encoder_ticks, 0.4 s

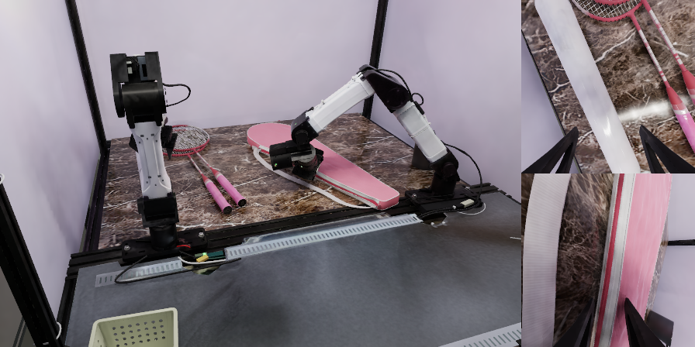R joints 74 132 92 -63 48 33, 238 -79 28, 64 -38 -67, 41 -56 72, 37. L joints -1 81 59 -48 0 17, 309 394 115, 32 -1 -95, -30 -95 -10, 81. Camera -764 375 618, 84 -24 -49, -28 -96 0
2895,3545,3093,1331,2592,2426,37,2033,2975,2714,1501,2042,2246,81

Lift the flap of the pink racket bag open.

2866,3493,3058,1372,2604,2379,37,1942,2894,2661,1501,2034,2443,75
